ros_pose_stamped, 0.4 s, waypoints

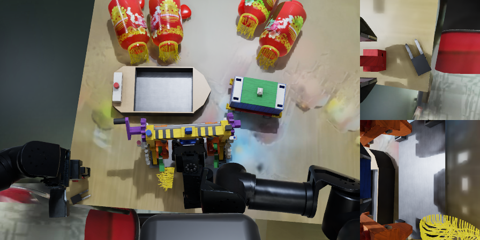R 353 -3 113, 67 4 -74, -6 100 0, 50. L 261 338 44, 0 0 -100, -2 100 0, 53. Camera 155 20 1162, 24 0 -97, 0 -100 0
right_pose: {position: {x: 0.3530, y: -0.0027, z: 0.1132}, orientation: {x: -0.028, y: 0.932, z: 0.013, w: 0.361}}
right_gripper: {position: 0.0499}
left_pose: {position: {x: 0.2609, y: 0.3379, z: 0.0443}, orientation: {x: -0.012, y: 1.000, z: -0.001, w: 0.002}}
left_gripper: {position: 0.0526}

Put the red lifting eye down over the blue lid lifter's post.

right_pose: {position: {x: 0.3529, y: -0.0026, z: 0.1132}, orientation: {x: -0.028, y: 0.932, z: 0.013, w: 0.362}}
right_gripper: {position: 0.0075}
left_pose: {position: {x: 0.2598, y: 0.3385, z: 0.0206}, orientation: {x: -0.012, y: 1.000, z: 0.000, w: -0.001}}
left_gripper: {position: 0.0542}
